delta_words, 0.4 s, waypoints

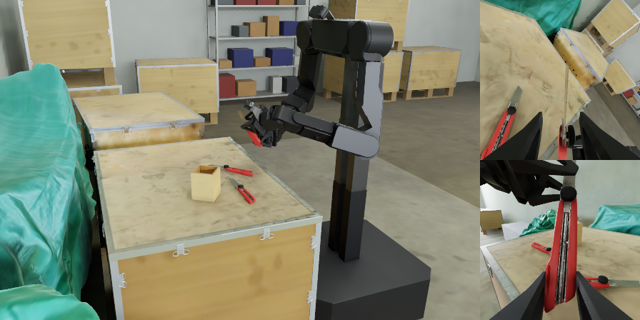R 73 523 1654, -43 -8 -90, -90 1 43, 31. L 21 421 1571, -72 30 62, 33 -64 69, 40. Base. Camera 628, 0 34 94, 100 0 0

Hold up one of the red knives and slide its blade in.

R right 0 tipaway 0 close 16 L right 2 down 6 away 5 cw 1 tipright 1 close 14 B500500500
